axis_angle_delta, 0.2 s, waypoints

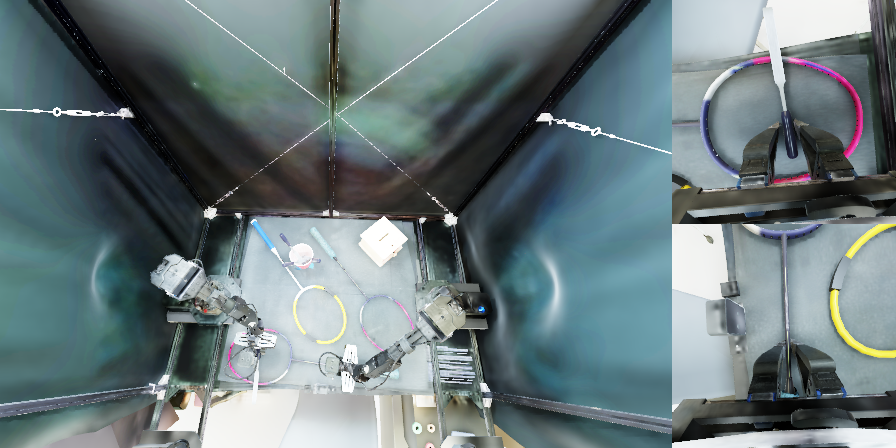R -238 -36 15, 6 54 -84, 99 -11 0, 7. L -197 266 16, -48 3 -88, 8 100 0, 17. Camera -234 -14 1242, 45 -1 -89, 2 -100 2

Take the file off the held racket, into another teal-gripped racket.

right position: 0.0 0.0 0.0; rotation: -0.54 -0.76 0.37 0.3; gripper: 0.0
left position: 0.9 -1.2 5.4; rotation: -0.20 -0.96 -0.19 0.8; gripper: 0.0
